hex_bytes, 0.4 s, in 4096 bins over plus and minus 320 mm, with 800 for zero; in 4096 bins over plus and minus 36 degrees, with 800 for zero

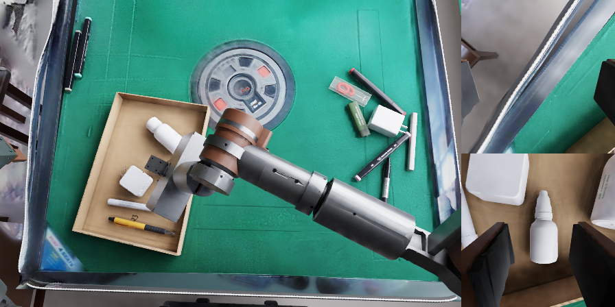R -145 691 126, -38 91 19, 44 0 90, 35. L -464 666 136, 0 96 26, 77 -17 61, 72. Camera 758, -3 97 24, 100 3 0

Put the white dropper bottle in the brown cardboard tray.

7FB80D7EC8008017FC858800800800800800800000
